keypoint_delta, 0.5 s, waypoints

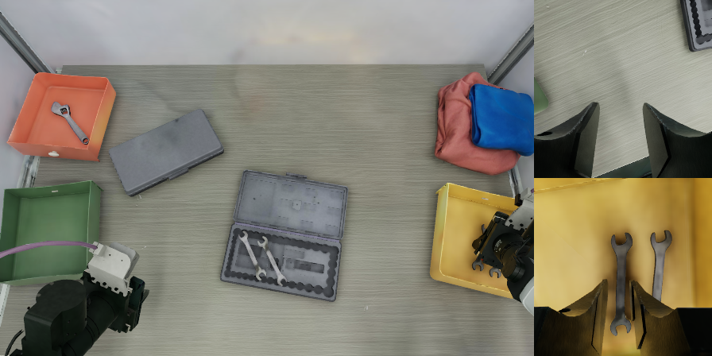R 464 837 176, 23 80 56, 92 1 -39, 21. L -244 729 79, 28 68 68, 92 0 -38, 45. Camera 863, 0 93 37, 100 0 0

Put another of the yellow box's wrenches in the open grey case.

R434413486482482517455482541 L500500500496500502504500498
